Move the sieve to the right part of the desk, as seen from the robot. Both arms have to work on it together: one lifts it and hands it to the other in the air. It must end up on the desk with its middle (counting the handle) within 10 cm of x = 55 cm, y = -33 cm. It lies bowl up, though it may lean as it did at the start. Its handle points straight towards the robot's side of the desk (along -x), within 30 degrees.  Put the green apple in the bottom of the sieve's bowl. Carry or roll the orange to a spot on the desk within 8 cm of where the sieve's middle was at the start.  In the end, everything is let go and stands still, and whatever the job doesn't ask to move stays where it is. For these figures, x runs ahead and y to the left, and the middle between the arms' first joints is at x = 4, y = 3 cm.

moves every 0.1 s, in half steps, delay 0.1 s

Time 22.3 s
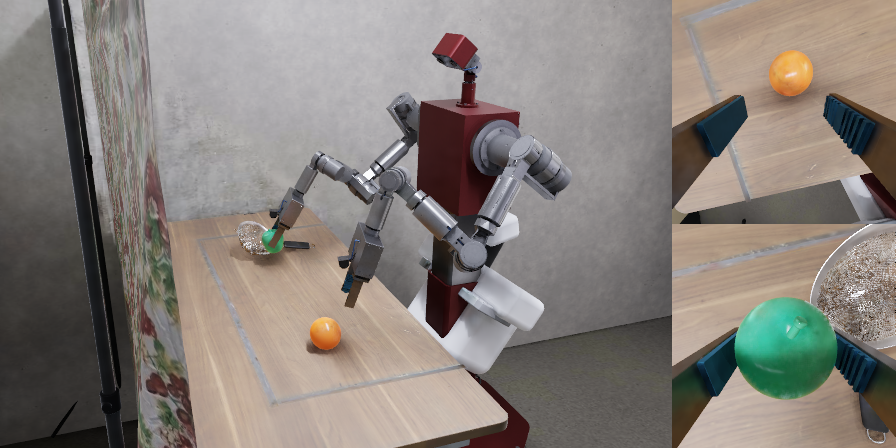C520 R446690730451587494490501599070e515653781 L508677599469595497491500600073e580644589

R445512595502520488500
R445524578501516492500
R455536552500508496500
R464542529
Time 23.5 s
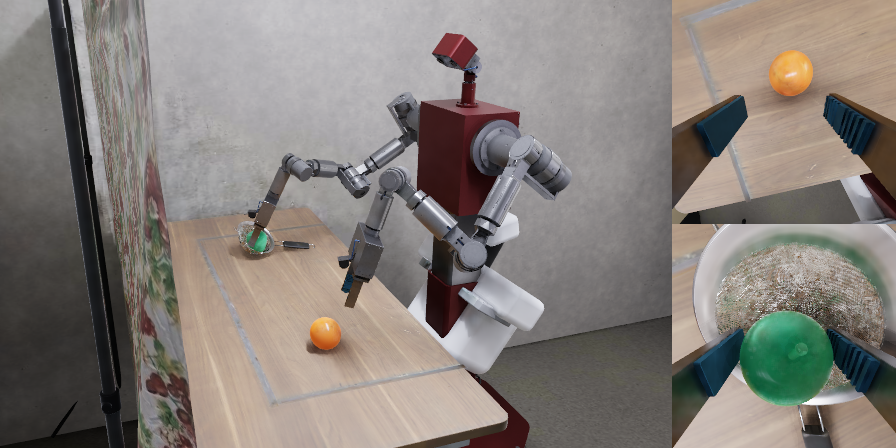C520 R429700753457590503504499600073e510650789 L508677599469595497491500600073e580644589

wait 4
R509482499
R518462498
R529442498
R536430494
R540424491
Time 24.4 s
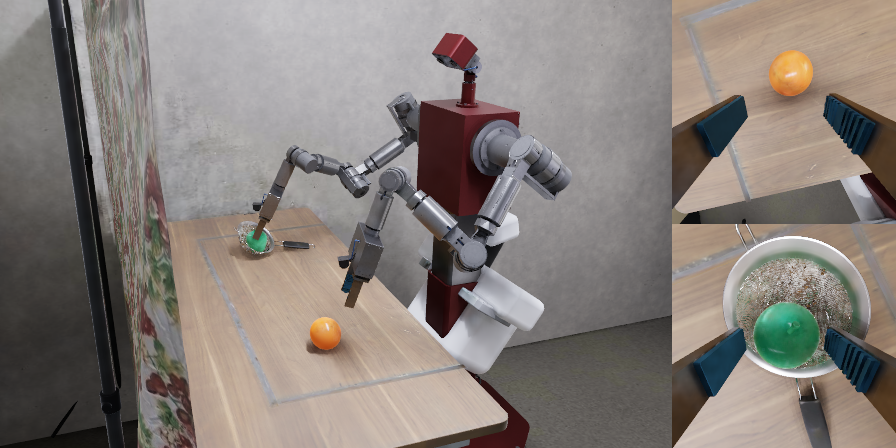C520 R434691753458591503503498600073e509650789 L508677599469595497491500600073e580644589

R542418490
R536434490
R524454492
R512478496e504500484
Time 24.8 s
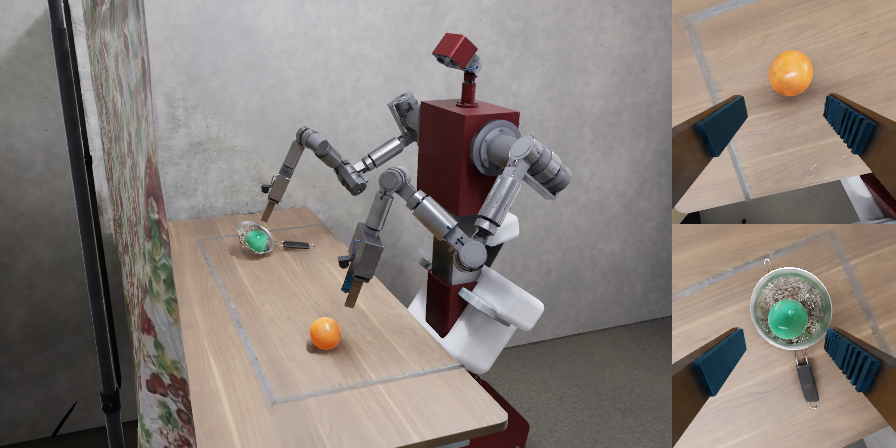C520 R442676751458591503504498600073e507647786 L508677599469595497491500600073e580644589

R503494499e506504489
hold
hold
hold
